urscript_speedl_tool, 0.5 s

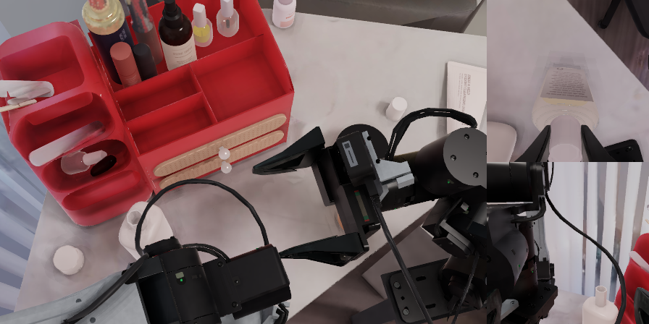R 36 565 157, -96 -14 -26, -27 1 96, 92. L -56 719 54, 0 100 -1, -15 -1 -99, 20. Camera 829, 0 94 35, 100 0 0

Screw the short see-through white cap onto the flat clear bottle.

speedl(in_tool([0.003, -0.001, 0.000, 0.00, 0.01, -0.01]), a=5) # right
rq_move(16) # right
speedl(in_tool([0.000, 0.000, 0.000, 0.00, 0.00, 0.00]), a=5) # left
rq_move(137) # left
